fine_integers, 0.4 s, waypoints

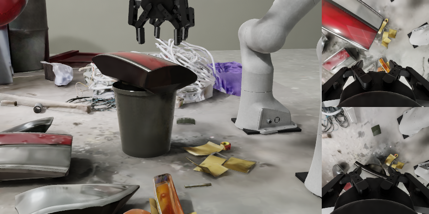R 329 -208 340, 9 9 -99, -85 52 -3, 85. L 421 121 359, -4 -4 -100, -84 55 1, 85. Camera 569 1007 447, -16 -95 -27, -99 17 0
32870,-20792,33973,-14771,26337,528,8493,42141,12147,35922,14696,-27176,335,8493

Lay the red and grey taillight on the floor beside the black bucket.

32135,-16304,34717,-8240,27968,963,8493,50437,793,36222,7663,-29402,377,8493
